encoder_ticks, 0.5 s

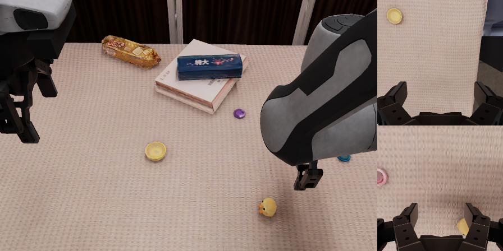R joints 5 -2 7 -160 1 158 56, 371 -173 75, -1 0 -100, -100 0 1, 59. L joints -1 -40 0 -154 -1 112 45, 323 244 293, -4 -1 -100, -100 0 4, 85. Camera -23 16 672, 65 3 -76, 2 -100 -3
2100,2027,2131,230,2060,3841,2680,59,2041,1594,2051,292,2041,3326,2556,85

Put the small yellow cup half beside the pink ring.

2146,1962,2166,181,2091,3827,2731,60,2041,1594,2051,292,2041,3326,2556,85
